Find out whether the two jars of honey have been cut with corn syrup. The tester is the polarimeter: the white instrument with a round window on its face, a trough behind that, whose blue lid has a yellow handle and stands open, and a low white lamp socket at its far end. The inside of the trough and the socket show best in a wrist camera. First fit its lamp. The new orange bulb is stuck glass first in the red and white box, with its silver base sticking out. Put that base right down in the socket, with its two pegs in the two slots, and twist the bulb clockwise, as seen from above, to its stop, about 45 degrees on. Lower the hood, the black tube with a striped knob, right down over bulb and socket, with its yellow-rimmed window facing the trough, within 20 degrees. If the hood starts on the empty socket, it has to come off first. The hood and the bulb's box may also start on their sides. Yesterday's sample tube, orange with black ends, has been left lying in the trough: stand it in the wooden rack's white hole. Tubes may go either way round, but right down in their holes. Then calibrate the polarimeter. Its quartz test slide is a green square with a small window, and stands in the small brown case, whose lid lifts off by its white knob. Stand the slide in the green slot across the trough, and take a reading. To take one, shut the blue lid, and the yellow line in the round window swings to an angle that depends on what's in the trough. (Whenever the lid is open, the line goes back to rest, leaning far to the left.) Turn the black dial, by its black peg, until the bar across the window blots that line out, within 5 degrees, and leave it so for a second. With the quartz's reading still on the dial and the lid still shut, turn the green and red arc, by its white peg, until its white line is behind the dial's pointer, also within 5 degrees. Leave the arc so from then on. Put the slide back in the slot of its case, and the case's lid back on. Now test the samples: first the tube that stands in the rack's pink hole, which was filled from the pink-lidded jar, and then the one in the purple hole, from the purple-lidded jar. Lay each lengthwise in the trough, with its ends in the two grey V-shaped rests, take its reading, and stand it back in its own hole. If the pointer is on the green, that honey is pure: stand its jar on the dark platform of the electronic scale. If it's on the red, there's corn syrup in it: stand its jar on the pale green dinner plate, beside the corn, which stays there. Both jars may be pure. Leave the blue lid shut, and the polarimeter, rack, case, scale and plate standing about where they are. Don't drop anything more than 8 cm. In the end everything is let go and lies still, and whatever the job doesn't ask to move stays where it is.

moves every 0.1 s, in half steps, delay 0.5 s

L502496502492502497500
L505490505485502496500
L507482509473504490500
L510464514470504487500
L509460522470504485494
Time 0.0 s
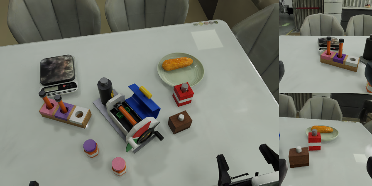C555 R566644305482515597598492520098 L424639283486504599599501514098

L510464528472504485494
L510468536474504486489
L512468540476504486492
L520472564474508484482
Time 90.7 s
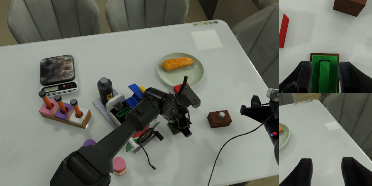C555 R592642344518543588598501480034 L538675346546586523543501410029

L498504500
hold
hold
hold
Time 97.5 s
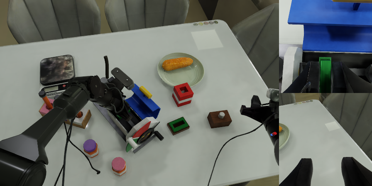C555 R592642344518543588598501480034 L487665353538587531563500422012

L499508494
L499512494
L501514494
L499516494
L501516494
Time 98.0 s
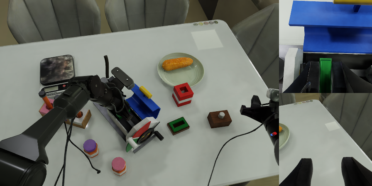C555 R592642344518543588598501480034 L488664354538587532563500423012

L501518494
L501522494
L501522494
L501518494
L499514494
L501508494
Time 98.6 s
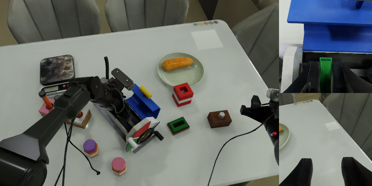C555 R592642344518543588598501480034 L487666354538587531564500423012

L501506494
L501506494
L501506494
L501504494
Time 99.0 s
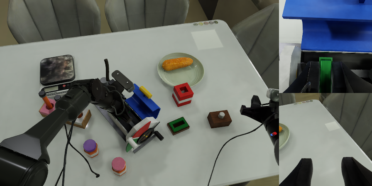C555 R592642344518543588598500480034 L487668353538587531563500423012

L501504494
L501504496
L499502496
L499502496
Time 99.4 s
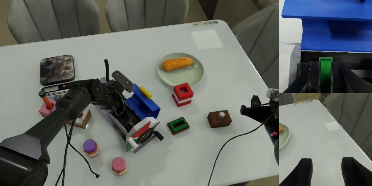C555 R592642344518543588598500480034 L487668353538587531564500423012

L501502496
L501502496
L499502496
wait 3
L500502498498502502514
L500502498498502502514
L500500500498500500508
L499498506
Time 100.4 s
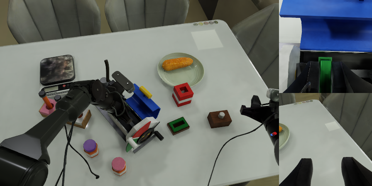C555 R592642344518543588598500480034 L488668353538587532563501423012

L499498506
L499498506
L494484501
L487470494
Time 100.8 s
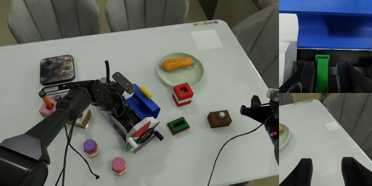C555 R592642344518543588598500480034 L488669352537588529563499422025

L477446482
L468422473
L500398486507498493536
L538386500510498487536
L570402519515498482521
L591422527515500480500
L573464526510498485500
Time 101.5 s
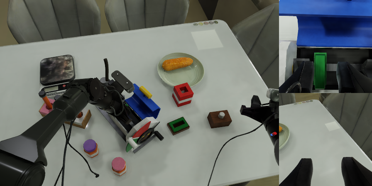C555 R592642344518543588598500480034 L487664350538588529562499422025

L549500522504498490500
L524512516501496494500
L510504514503496496500
L506492511505496495500
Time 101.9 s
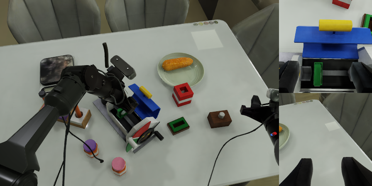C555 R592642344518543588598500480034 L492647352543583536563501422061

L507488509505498495500
L507488509505498495500
L507488509505498495500
L505490507505498497500
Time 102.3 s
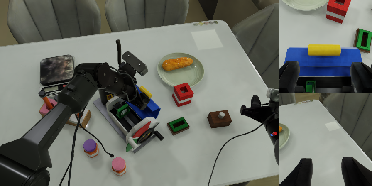C555 R592642344518543588598500480034 L500647354546581536562500422061

L503492505
L502496502
hold
hold
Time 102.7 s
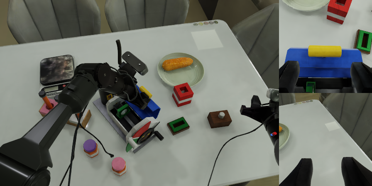C555 R592642344518543588598500480034 L500647355546581537563499422061

hold
L507506505
L513514508
L523532518
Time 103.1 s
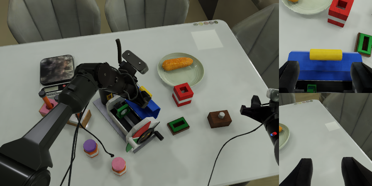C555 R592642344518543588598500480034 L500646355547580538563500422061

L531548523
L525544520
L518534515
L507516509
L501502506
L497498504
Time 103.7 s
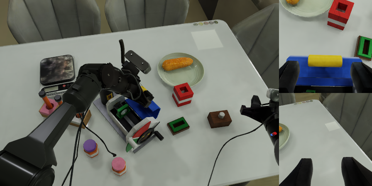C555 R592642344518543588598500480034 L503648357548579539563500423061

L498498502
L496498501500500500475
L496500501500500500475
L496500501500502500487
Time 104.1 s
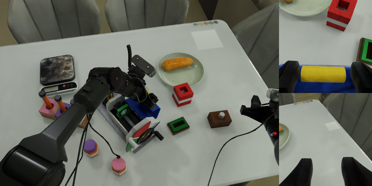C555 R592642344518543588598500480034 L507654359548579538563499423061

L498500498500502500489
L498500498500502500489
L498500498500502500489
L489496490
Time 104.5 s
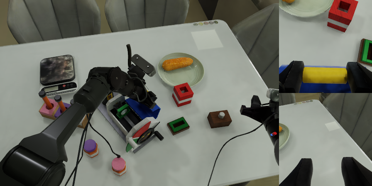C555 R592642344518543588598500480034 L506654360548579538564499423049

L480492483
L456490461
L436492443
L424510433497502504490
L418528430
L422556433
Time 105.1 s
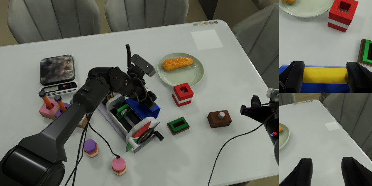C555 R592642344518543588598500480034 L506654359548579539564499423048

L427576438
L445588453
L459592465
L475572478
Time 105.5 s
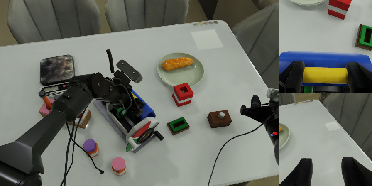C555 R592642344518543588598500480034 L495652351548579539564499423048

L486556486
L494538489
L495530491495502503490
L497524491495502503490
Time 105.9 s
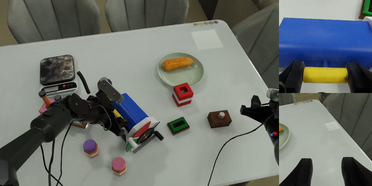C555 R592642344518543588598500480034 L483663341548579539564499423048

L497524491493502503490
L497524493493502503490
L497524491495502503490
L497520491495502503490
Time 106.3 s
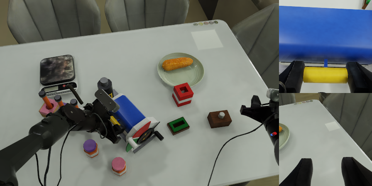C555 R592642344518543588598500480034 L481668340549578540564499423048

L499516494
L501508496
L501506496
L501506496
